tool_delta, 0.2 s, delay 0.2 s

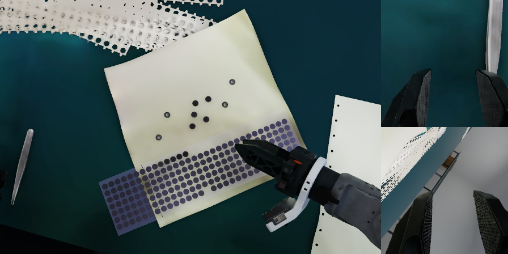R 88 697 107, -83 27 49, -45 -84 -30, 30. L -315 822 83, 3 94 34, 99 2 -16, 34. Camera 858, 1 98 19, 100 -1 0

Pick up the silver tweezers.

R500500500500500500499 L495526498497499498501
